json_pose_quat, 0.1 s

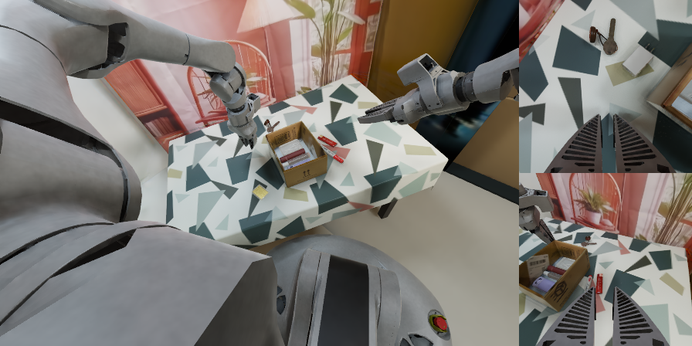R 605 2 174, 39 66 -64, 86 -51 0, 30. L 548 412 53, 21 17 -96, -25 -94 -22, 20. Base. Head 25 54. Camera 28 48 643, 51 36 -78, 32 -92 -21
{"right": {"position": [0.605, 0.002, 0.174], "rotation": [0.210, -0.788, -0.448, -0.367], "gripper": 0.030}, "left": {"position": [0.548, 0.412, 0.053], "rotation": [0.098, -0.981, 0.137, -0.091], "gripper": 0.020}, "base": [0.000, 0.000, 0.000], "head": [0.436, 0.943]}

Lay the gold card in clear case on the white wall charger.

{"left": {"position": [0.496, 0.374, 0.040], "rotation": [0.071, -0.983, 0.163, -0.034]}, "base": [0.000, 0.000, 0.001], "head": [0.436, 0.942]}
